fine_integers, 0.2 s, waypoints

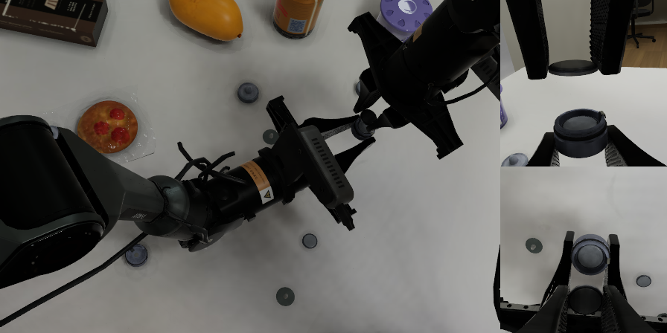R 302 -204 158, 4 15 -99, -84 -53 -12, 18. L 306 -203 98, 51 -86 -6, -86 -50 -7, 26. Camera 3 -6 708, 39 -10 -92, -1 -99 10
30238,-20435,15763,-26202,14292,531,1803,30555,-20296,9834,16261,-10076,15963,2553

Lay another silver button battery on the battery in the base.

31404,-20568,14775,-26236,14857,1037,388,30976,-20334,9762,16279,-9924,16000,596
